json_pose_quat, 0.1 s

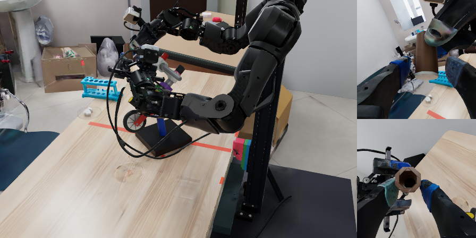R 401 89 348, 24 96 -16, 68 -29 -68, 25. L 391 112 337, 61 -76 20, -67 -64 -38, 40. Camera -55 1004 776, 27 -79 -55, -95 -32 0
{"right": {"position": [0.401, 0.089, 0.348], "rotation": [0.559, -0.732, -0.212, -0.326], "gripper": 0.025}, "left": {"position": [0.391, 0.112, 0.337], "rotation": [0.189, 0.503, -0.382, 0.752], "gripper": 0.040}}

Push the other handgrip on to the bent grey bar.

{"right": {"gripper": 0.000}, "left": {"position": [0.395, 0.107, 0.339], "rotation": [0.185, 0.501, -0.384, 0.753], "gripper": 0.041}}
